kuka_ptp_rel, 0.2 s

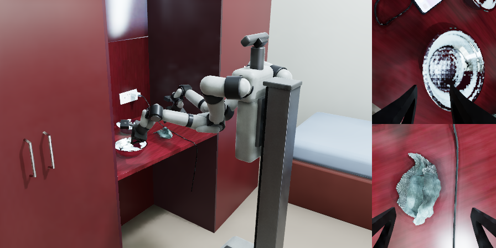R joints -3 -35 6 -98 -28 73 7, 627 -119 110, 52 -13 -85, -24 -97 0, 89. L joints 5 -38 30 -127 2 78 6, 558 251 122, 68 0 -73, 56 -64 52, 37. Torso joints 638. Base. Camera -730 1424 834, 59 -73 -34, -78 -63 0

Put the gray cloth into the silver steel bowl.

R: GRIP(89.0)
L: GRIP(38.0)
SET_base({forward 9.8, left 1.0, turn_left -0.01})
